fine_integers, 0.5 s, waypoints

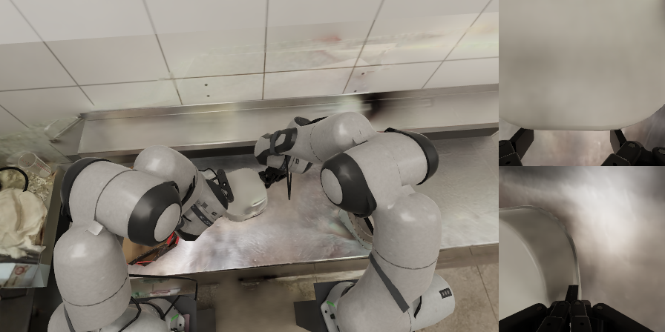R 458 -98 89, -21 31 -93, 17 -92 -35, 0. L 407 110 70, 8 -17 -98, -96 -26 -4, 85. Camera 28 1 1213, 42 -3 -91, -8 -100 -1
45808,-9781,8939,-27764,-2957,2615,25,40729,11015,7015,24132,-18536,2651,8523

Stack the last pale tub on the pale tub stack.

44044,-7350,12145,-27566,-2842,2954,6,40830,8001,10523,23629,-18495,2816,8523
